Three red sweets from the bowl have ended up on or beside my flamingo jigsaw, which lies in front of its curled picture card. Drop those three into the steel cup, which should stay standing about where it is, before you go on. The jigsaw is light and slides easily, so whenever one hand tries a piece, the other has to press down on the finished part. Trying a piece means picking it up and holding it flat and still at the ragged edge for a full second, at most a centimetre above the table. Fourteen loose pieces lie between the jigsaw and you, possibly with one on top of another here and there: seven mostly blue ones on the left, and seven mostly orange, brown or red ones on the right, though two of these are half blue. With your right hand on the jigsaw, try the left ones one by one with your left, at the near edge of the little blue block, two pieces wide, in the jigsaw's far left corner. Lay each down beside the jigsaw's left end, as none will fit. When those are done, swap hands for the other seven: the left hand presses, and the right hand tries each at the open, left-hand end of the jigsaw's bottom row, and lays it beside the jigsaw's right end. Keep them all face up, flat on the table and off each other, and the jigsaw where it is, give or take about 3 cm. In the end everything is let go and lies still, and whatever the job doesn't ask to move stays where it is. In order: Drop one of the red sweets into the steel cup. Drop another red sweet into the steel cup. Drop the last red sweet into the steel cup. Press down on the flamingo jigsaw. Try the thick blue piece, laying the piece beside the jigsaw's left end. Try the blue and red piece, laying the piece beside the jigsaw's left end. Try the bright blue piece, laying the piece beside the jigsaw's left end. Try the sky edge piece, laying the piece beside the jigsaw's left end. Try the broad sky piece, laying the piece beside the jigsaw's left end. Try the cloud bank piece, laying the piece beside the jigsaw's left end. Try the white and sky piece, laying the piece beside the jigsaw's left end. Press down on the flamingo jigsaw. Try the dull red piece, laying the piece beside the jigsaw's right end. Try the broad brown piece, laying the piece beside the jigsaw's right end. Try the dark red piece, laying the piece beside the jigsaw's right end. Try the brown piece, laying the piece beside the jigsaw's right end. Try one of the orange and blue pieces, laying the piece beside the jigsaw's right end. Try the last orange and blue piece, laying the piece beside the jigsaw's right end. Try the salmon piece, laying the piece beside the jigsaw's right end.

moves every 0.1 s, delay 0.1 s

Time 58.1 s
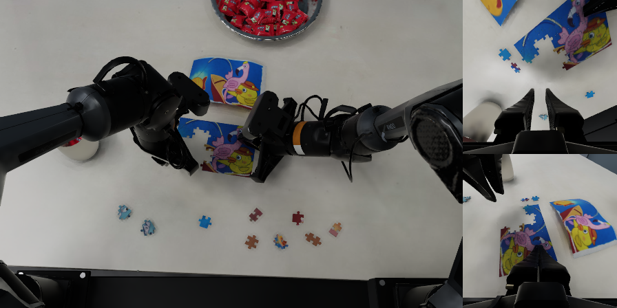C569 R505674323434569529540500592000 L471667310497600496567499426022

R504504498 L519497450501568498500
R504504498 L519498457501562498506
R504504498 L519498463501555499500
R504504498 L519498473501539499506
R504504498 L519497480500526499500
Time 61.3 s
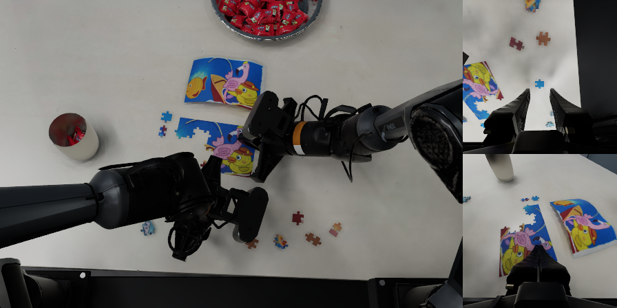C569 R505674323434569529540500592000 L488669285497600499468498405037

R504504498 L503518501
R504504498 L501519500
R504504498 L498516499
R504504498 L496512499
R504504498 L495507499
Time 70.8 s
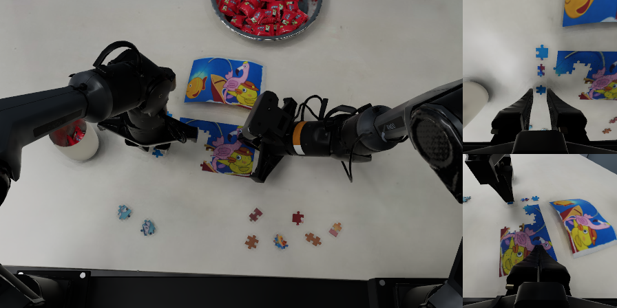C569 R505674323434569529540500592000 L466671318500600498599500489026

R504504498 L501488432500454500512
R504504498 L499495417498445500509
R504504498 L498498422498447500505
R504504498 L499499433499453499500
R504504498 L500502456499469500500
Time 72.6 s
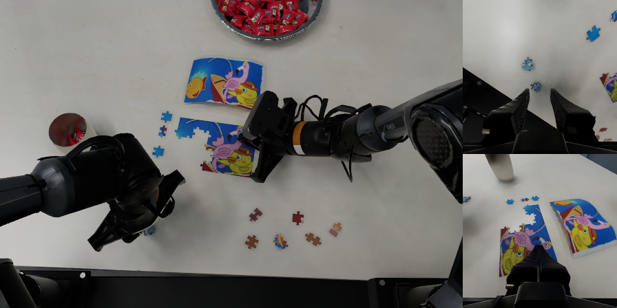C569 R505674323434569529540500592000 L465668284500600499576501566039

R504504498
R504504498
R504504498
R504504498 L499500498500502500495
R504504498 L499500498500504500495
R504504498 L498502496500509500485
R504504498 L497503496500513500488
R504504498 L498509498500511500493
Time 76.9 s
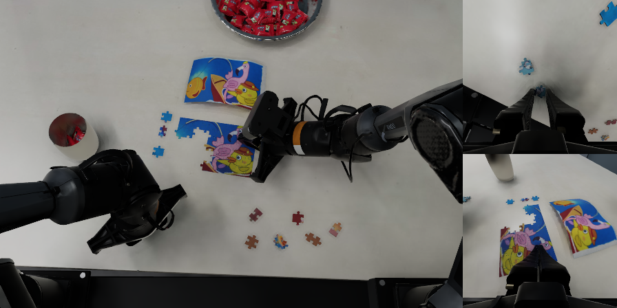C569 R505674323434569529540500592000 L464675282500600499583501556022

R504504498
R504504498
R504504498
R504504498
R504504498
R504504498
R504504498 L500501500
R504504498
R504504498
R504504498
R504504498
R504504498
R504504498
R504504498
R504504498
R504504498
R504504498
R504504498
R504504498
R504504498
R504504498
R504504498
R504504498
R504504498
R504504498
R504504498
R504504498
R504504498
R504504498
R504504498
R504504498
R504504498
R503504498
R504504498
R504504498
R504504498
R504504498
R504504498 L500502500
R504505498 L500503500
R503505498 L500503500
R504505498 L499503499
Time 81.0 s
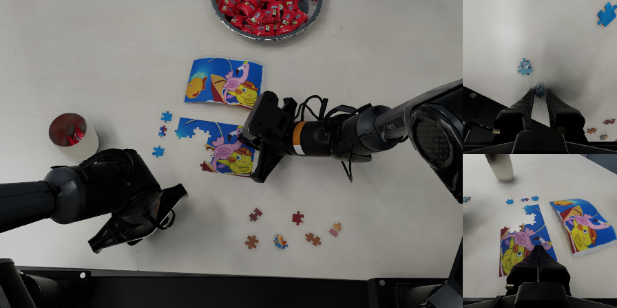C569 R505674323434569529540500592000 L465675282500600499583500556022

R504505498 L499502499
R503505498 L499502499
R503505498 L498502498499500501477
R504505498 L498501498499500501477
R504505498 L499498499500500500488
R504505498 L499495500500500500488
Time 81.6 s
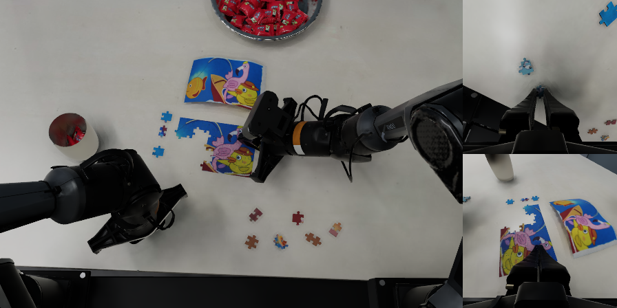C569 R505674323434569529540500592000 L464675282500600499583501556013

R504505498 L500485502500501500488
R504505498 L502476503
R504505498 L506475518500509500490
R504505498 L510479532500516500490
R503505498 L517486555500528500490
R504505498 L521493571500538500490
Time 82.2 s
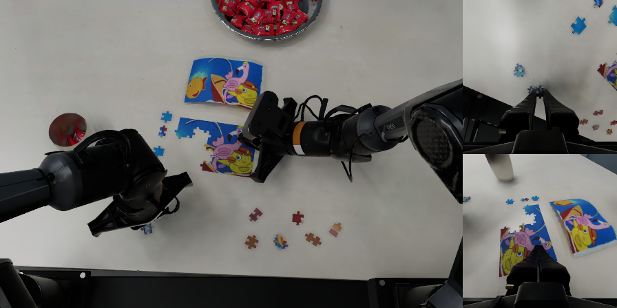C569 R505674323434569529540500592000 L467669288501600498589500546013

R504505498 L523495579501543500490
R504505498 L522496580501544501490
R504505498 L516497563500535501490
R504505498 L511499546500526501490
R504505498 L505507525500514501490
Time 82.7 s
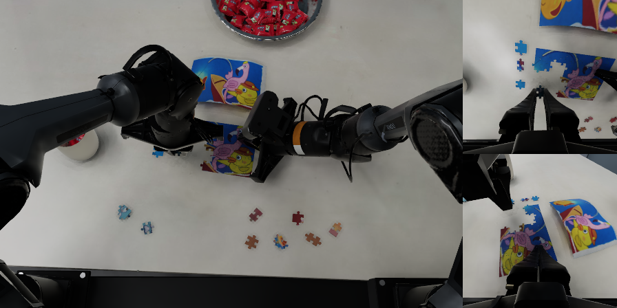C569 R505674323434569529540500592000 L477670318501600498600499494013

R504505498 L501513512500507501490
R504505498 L500511506501503501490
R503505498 L500507505
R504505498 L500502505
R504505498 L500500503
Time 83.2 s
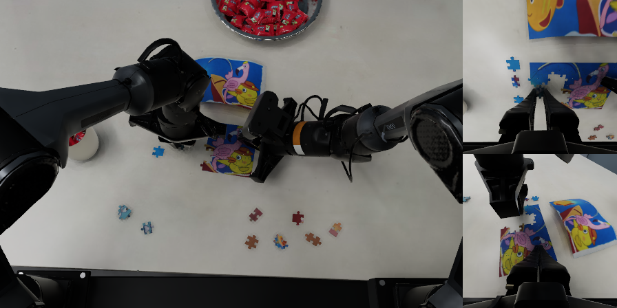C569 R505674323434569529540500592000 L477675321499600496599500485013

R503505498 L500498503
R503505498 L500498503
R504505498 L500498503
R504505498 L500498503
R503505498 L500498503
R503505498 L500498502
R504505498 L500498502
R504505498
R504505498
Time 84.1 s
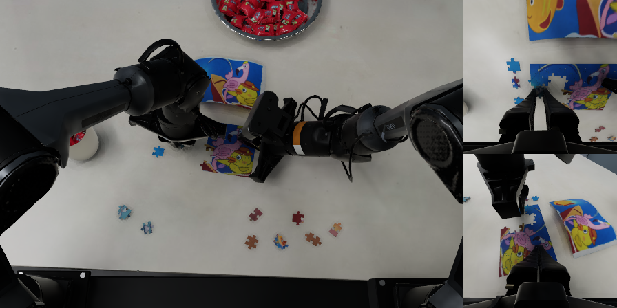C569 R505674323434569529540500592000 L477675322499600497599501485013

R503505498
R504505498
R504505498
R504505498
R503505498
R504505498
R504505498
R503505498
R504505498
R504505498
R504505498
R504505498
R504505498 L501498500
R504505498 L500496499
R504505498 L493490492
R504505498 L485485485
R504505498 L472490472
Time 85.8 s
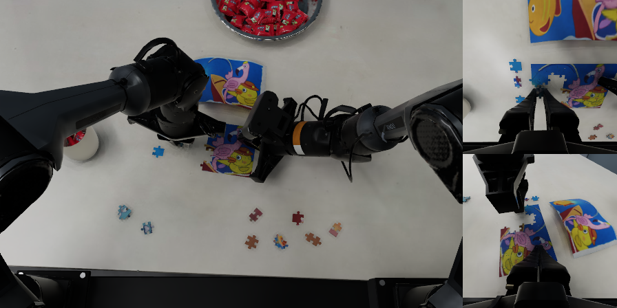C569 R505674323434569529540500592000 L476672321500600499599500485013

R504505498 L463497462
R503505498 L468509467
R504505498 L479517478
R504505498 L491516491
R504505498 L496513496
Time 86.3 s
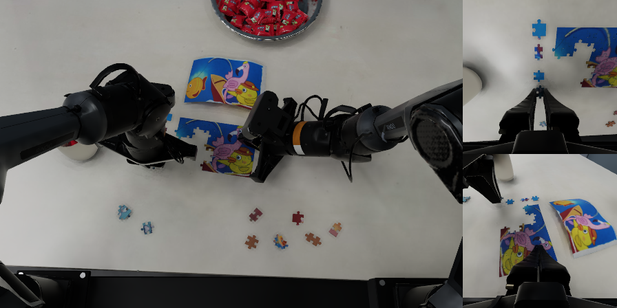C569 R505674323434569529540500592000 L465673310499600498599500486013

R504505498 L498508499
R504505498 L498506498
R504505498 L497505497
R504505498 L497505497
R504505498 L497505496
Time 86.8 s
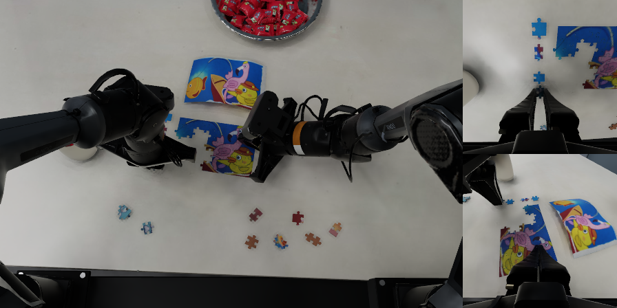C569 R505674323434569529540500592000 L465674310501600499599499485013

R504505498 L497505496
R504505498 L498504497
R504505498 L499503498
R503505498
R504505498
R504505498
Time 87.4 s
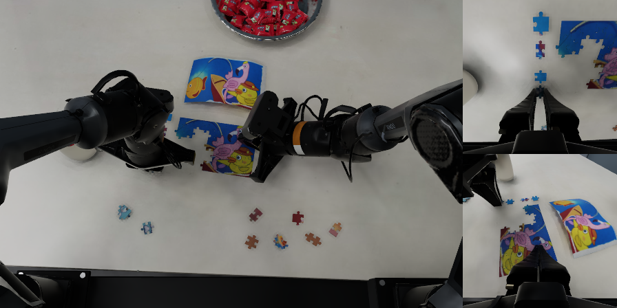C569 R505674323434569529540500592000 L464675310499600498599500485013

R504505498
R504505498
R504505498 L500500500500500500514
R504505498 L500500500500500500508
R504505498
R503505498
R504505498
R504505498
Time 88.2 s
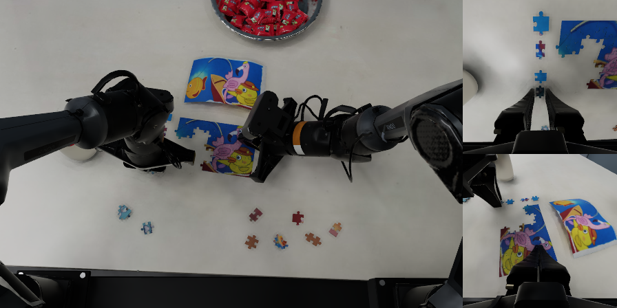C569 R505674323434569529540500592000 L464675310499600498599500485021

R504505498
R503505498 L500496500
R504505498 L500492500
R504505498 L500481498500502500500
R504505498 L501470498500504499500
R504505498 L500471488500516500500
R504505498 L501477478500527500500
R504505498 L500487462499545500513
R504505498 L498494449499557501513
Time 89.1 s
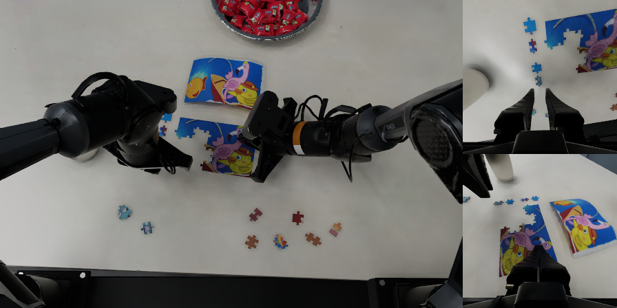C569 R505674323434569529540500592000 L465667306500600499594500465024

R504505498 L497497445499563500512
R504505498 L499497447500565499506
R504505498 L501498458501555499500
R504505498 L502499466501544499500
R504505498 L503502480500526498500
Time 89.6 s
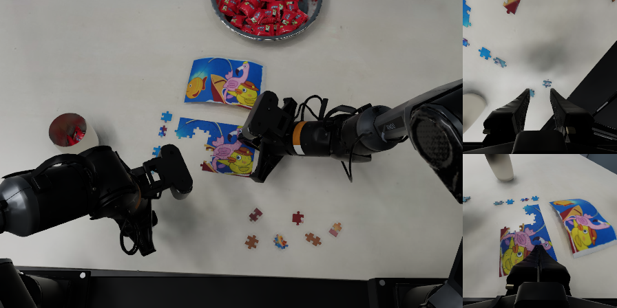C569 R505674323434569529540500592000 L462666283497600498531499405038

R503505498 L503505490500514498500
R503505498 L503504496500506498500
R504505498 L504503498
R504505498 L503501499
R504505498 L502500499
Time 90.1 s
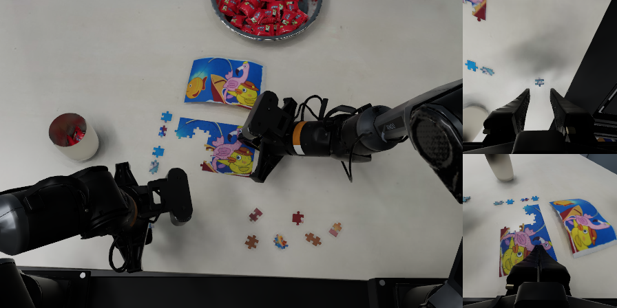C569 R505674323434569529540500592000 L462668282498600499520499402038

R504505498 L502500498
R504505498 L502500498
R503505498 L501500498
R504505498
R504505498
R504505498
R504505498
R504505498
R504505498
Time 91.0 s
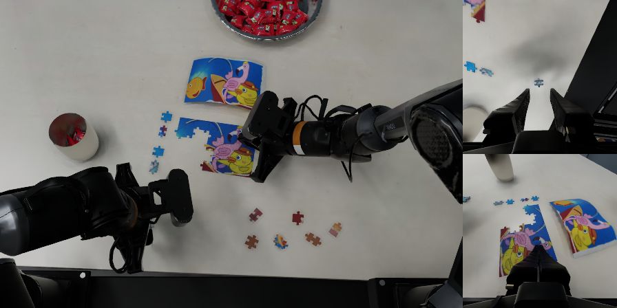C569 R505674323434569529540500592000 L462668281498600498519499402038

R503505498
R504505498
R504505498 L501501501
R504505498 L502503502500499500500
R504505498 L504509503500498500500
R504505498 L505515504500497500500
R504505498 L503519503500497500500
R504505498 L501520503
R504505498 L500515502
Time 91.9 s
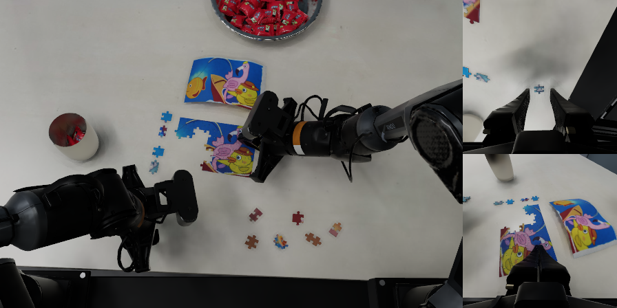C569 R505674323434569529540500592000 L464673282499600498521498402038

R504505498 L500510502
R503505498 L499505503
R504505498 L498503502
R504505498 L498502502
R504505498 L498502502
R504505498 L498502502
R504505498 L498502502
R504505498 L498502502
